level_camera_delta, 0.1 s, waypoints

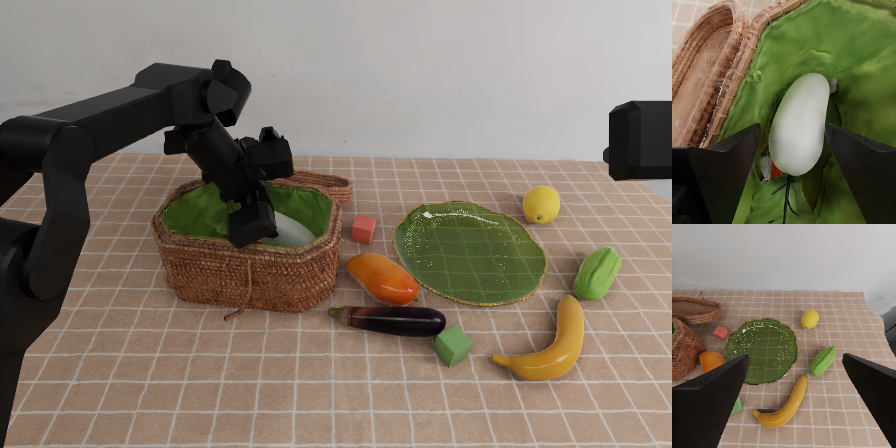R 322 207 358, -3 63 78, 100 -1 4, 86. L -92 414 499, 38 90 21, 25 12 -96, 61. Camera 511, 2 65 76, 100 -3 0

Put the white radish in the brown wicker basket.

R500500500500500500501 L500499500501500500500
